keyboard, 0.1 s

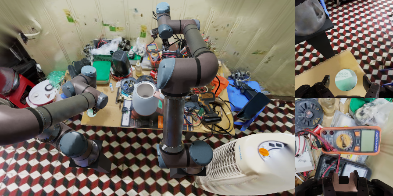R 141 886 911, 16 98 8, -24 -4 97, 46. L -350 1013 475, -19 94 -29, -83 0 56, 75. Camera 1069, 2 87 49, 100 -2 0

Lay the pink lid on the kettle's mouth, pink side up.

R> a14 r6 s16 x40
